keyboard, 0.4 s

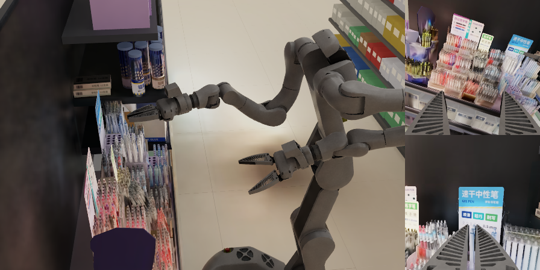R -272 990 1566, -92 6 -40, -40 -1 92, 12. L 154 1083 1324, -94 32 -12, -21 -28 94, 119. Camera 1385, 0 56 83, 100 0 0

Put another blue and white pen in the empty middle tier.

R> a14 f3 s6 z2
